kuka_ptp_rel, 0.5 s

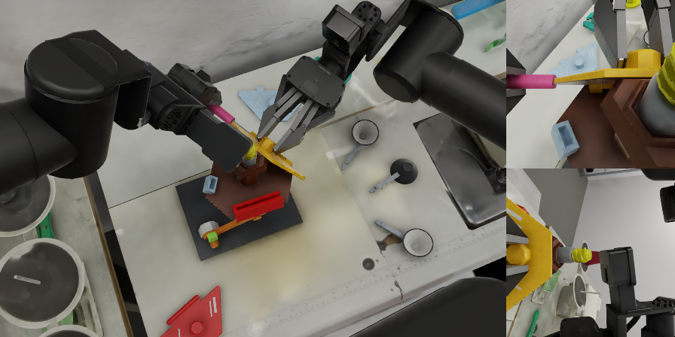R joints -38 -39 46 -80 -39 -8 89, 382 -85 201, -44 88 -19, 89 46 4, 22. L joints 72 154 56 -101 7 7 -33, 486 -21 173, 27 -40 -87, -38 79 -48, 14. Camera 148 47 799, 32 -14 -94, -39 -92 0

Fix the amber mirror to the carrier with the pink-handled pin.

R: GRIP(0.0)
L: PTP_REL {A1 -0.13, A2 -0.04, A3 0.01, A4 -1.24, A5 0.10, A6 1.12, A7 0.12}
L: GRIP(0.0)
